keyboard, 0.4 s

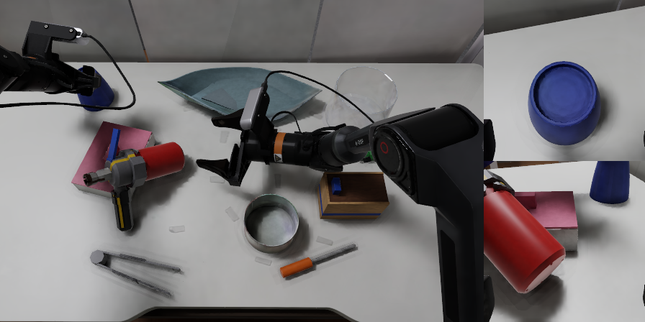R -60 629 385, -93 26 25, 26 0 97, 92. L -340 595 519, 11 78 62, 98 1 -18, 88. Camera 706, 0 88 48, 100 0 0

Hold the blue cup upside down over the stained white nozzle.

R> x1 L> f7 w5 x1
